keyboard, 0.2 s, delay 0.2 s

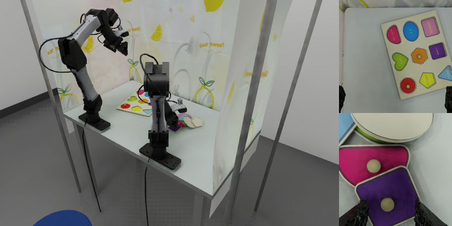R 22 756 1057, 38 91 13, 36 -2 -93, 45. L -278 461 1345, 31 87 39, 78 0 -63, 94. Camera 787, 0 54 84, 100 0 0

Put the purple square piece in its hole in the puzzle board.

R> x1
